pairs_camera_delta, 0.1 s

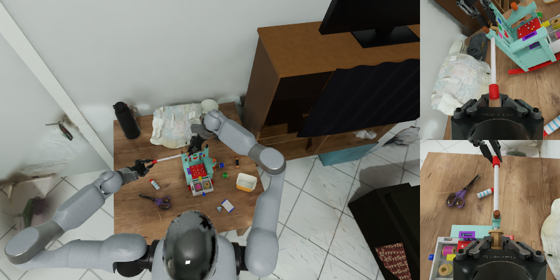R -118 76 1337, -48 57 67, -28 -82 50, 18. L -309 119 1304, 45 -23 87, 20 97 16, 19. Camera 1403, 2 -52 -86

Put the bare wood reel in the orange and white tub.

R: position x=+0 y=-3 z=-3 rotation rx=+0.0 ry=-0.1 rz=+0.1 grip=-18 | L: position x=-1 y=+0 z=+0 rotation rx=+0.0 ry=-0.1 rz=-0.2 grip=-19
